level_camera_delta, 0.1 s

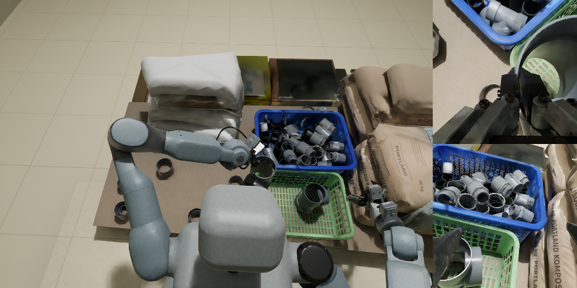R 575 955 396, 3 50 87, 96 -26 12, 101. L 174 1000 524, 37 86 35, 69 -1 -72, 5. Camera 1337, 0 85 52, 100 0 0

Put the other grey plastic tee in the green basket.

R500500500 L558499484501495500496
